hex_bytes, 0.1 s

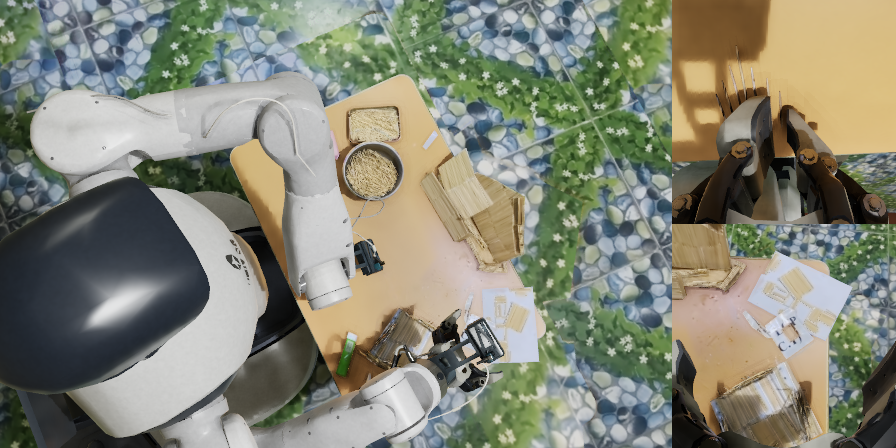R 257 1263 -29, 70 60 40, 50 0 -87, 126. L -27 1420 81, 0 100 0, 38 0 -92, 8. Camera 1431, 0 99 15, 100 0 0

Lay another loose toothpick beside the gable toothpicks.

8008008008008008000008057FF7FD800800800E09
